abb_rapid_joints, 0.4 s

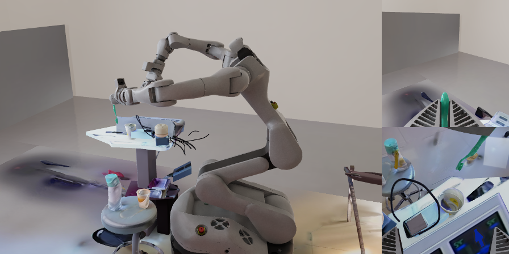R joints 52 -80 -86 -114 55 -66 50, 531 -253 431, 30 40 -86, 80 -60 0, 118. L joints -38 39 103 -96 -89 2 3, 690 -153 458, 56 -78 -27, -81 -59 1, 9. Base. Camera 22 1668 975, 12 -93 -34, -99 -12 0
T_ROB_R: MoveAbsJ [51.8,-80.2,-85.7,-113.8,55.5,-66.0,50.0], vmax, fine, tool0;
T_ROB_R: g_MoveTo 117.6;
T_ROB_L: MoveAbsJ [-38.5,39.2,103.0,-95.7,-88.6,1.6,2.7], vmax, fine, tool0;
T_ROB_L: g_MoveTo 9.3;
Set_base [0.0,0.0,0.0];

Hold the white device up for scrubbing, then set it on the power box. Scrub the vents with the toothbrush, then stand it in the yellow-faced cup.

T_ROB_R: MoveAbsJ [52.6,-79.5,-85.8,-112.7,54.4,-66.0,51.5], vmax, fine, tool0;
T_ROB_R: g_MoveTo 119.3;
T_ROB_L: g_MoveTo 0.0;
Set_base [0.0,-0.1,0.0];
